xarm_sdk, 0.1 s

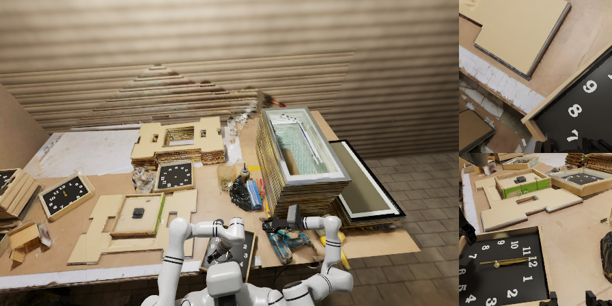R 341 -215 129, 28 77 -57, 91 -40 -9, 40. L 214 69 90, -5 36 -93, 48 -81 -33, 37. Camera -68 -17 1131, 69 -4 -72, -8 -100 -3
right.set_servo_cartesian([341.3, -215.0, 129.3, -170.7, -54.4, 58.9])
right.set_gripper_position(551)
left.set_servo_cartesian([213.5, 68.9, 90.5, -160.3, -7.9, 28.2])
left.set_gripper_position(512)

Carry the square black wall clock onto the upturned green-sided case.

right.set_servo_cartesian([343.1, -197.3, 123.3, -170.3, -54.8, 62.6])
right.set_gripper_position(542)
left.set_servo_cartesian([205.6, 76.4, 89.8, -158.1, -13.6, 35.2])
left.set_gripper_position(526)
